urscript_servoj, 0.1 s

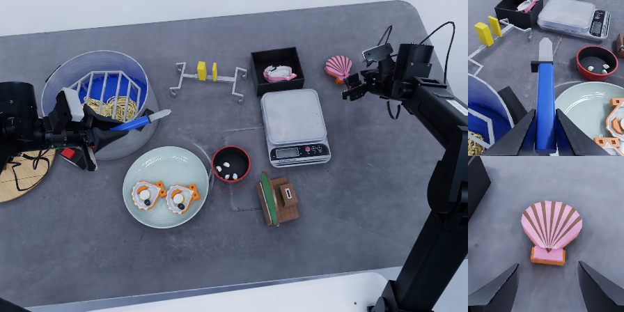R joints -14 124 87 -11 -23 -23, 554 -367 56, 70 23 -68, 32 -95 0, 50. L joints 3 102 80 -44 56 63, 409 192 159, 28 -80 -53, -94 -33 0, 15. Camera 60 -22 763, 40 -2 -92, -10 -100 -2
servoj([-0.2398, 2.1575, 1.5192, -0.1902, -0.3966, -0.3960]) # right
rq_move(111) # right
servoj([0.0565, 1.7798, 1.4045, -0.7645, 0.9705, 1.0989]) # left
rq_move(212) # left

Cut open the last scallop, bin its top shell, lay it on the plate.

servoj([-0.2204, 2.1766, 1.5119, -0.1426, -0.3519, -0.3438]) # right
rq_move(91) # right
rq_move(255) # left
